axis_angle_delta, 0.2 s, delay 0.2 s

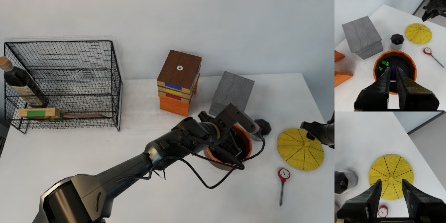R 300 -476 112, 31 -19 -93, -51 -86 0, 40. L 300 -174 186, 36 -57 -74, -85 -53 0, 9. Camera 25 15 792, 50 -3 -87, -5 -100 0

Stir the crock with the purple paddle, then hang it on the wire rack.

right position: 0.0 0.0 0.0; gripper: 4.0
left position: -2.4 -2.2 0.9; rotation: -0.51 -0.38 -0.78 4.2; gripper: 0.0
